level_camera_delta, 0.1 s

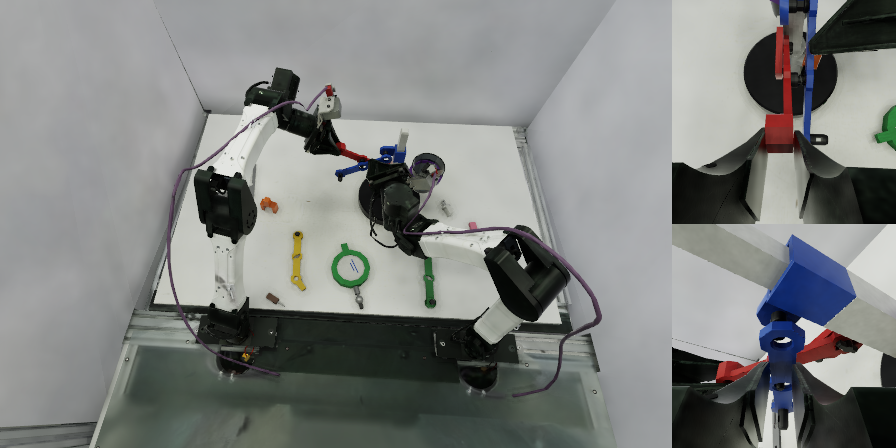R 106 718 554, -1 6 100, 51 86 -5, 20. L 4 696 598, 90 43 -3, -3 1 -100, 20. Camera 930, 0 88 47, 100 0 0

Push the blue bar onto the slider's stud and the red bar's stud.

R499497503500500500480 L500500500500500500480
